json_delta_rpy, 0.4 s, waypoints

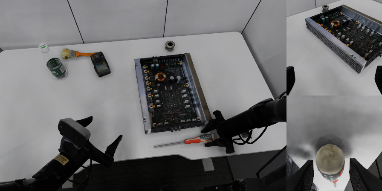R 198 -282 23, -3 54 -84, -100 -3 2, 43. L 203 66 178, 71 -54 -45, -60 -80 1, 99. Camera 16 -33 700, 48 -4 -87, -9 -100 0

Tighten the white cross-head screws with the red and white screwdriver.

{"right": {"position": {"x": 3.0, "y": -22.7, "z": 65.3}, "rotation": {"roll": -0.2, "pitch": -0.1, "yaw": 0.6}, "grip": 0.44}}
